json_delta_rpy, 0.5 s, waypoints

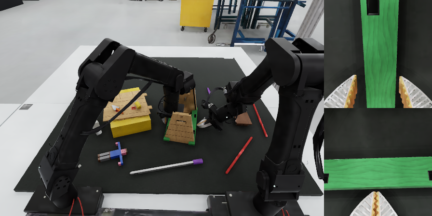R 325 -151 18, 12 69 -71, 98 -19 -1, 0. L 332 -19 25, 12 1 -99, -17 -98 -3, 35. Camera -208 -4 563, 76 3 -65, 4 -100 0

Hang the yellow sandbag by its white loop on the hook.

{"right": {"position": {"x": -4.6, "y": -19.4, "z": 25.0}, "rotation": {"roll": -0.3, "pitch": 0.4, "yaw": 0.2}}, "left": {"position": {"x": -3.9, "y": 2.7, "z": 45.7}, "rotation": {"roll": -0.5, "pitch": 0.0, "yaw": 0.5}}}
